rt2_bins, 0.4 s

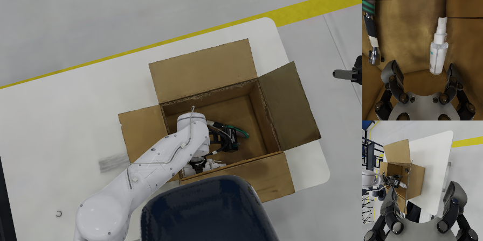R 459 -494 289, 57 54 -62, 17 -81 -56, 109. L 381 -79 55, -11 -9 -99, -98 19 10, 108. Camera 233 21 1309, 21 -6 -98, -29 -96 0

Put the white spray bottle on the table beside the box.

0 128 128 128 128 128 128 0 128 128 110 128 128 128 0
